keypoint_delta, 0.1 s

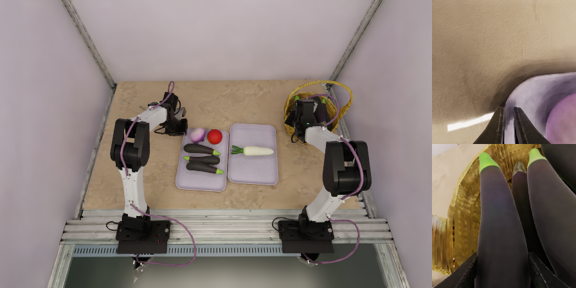R 345 852 618, 19 66 73, 90 18 -39, 37. L -163 935 591, 29 94 17, 96 -28 -8, 11. Camera 954, -1 87 49, 100 1 0

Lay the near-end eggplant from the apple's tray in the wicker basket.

R501487497487500502509504493 L499512496481508492501500490
